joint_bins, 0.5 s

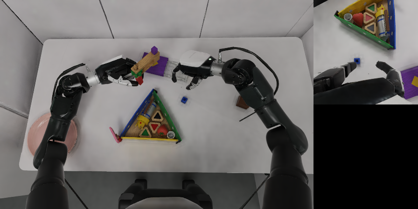R joints -44 -31 33 15 -13 -13 46, 471 -81 115, -34 26 -90, 57 82 2, 41, tips -12 121 172, -10 185 169, -14 119 104, -35 126 109, -55 129 107. L joints -38 28 -22 27 -31 3 -53, 456 67 191, -61 -79 -2, 79 -61 4, 14, tips 2 132 172, 0 169 169, 10 120 106, 31 124 110, 49 127 105. Camera 150 -7 849, 32 2 -95, -2 -100 -3

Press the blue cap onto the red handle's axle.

144 125 149 131 104 113 95 91 128 129 128 128 127 128 128 128 128 128 128 128 128 128 128 128 128 128 128 128 128 128 0 128 128 128 128 128 128 128 128 128 128 128 128 128 128 128
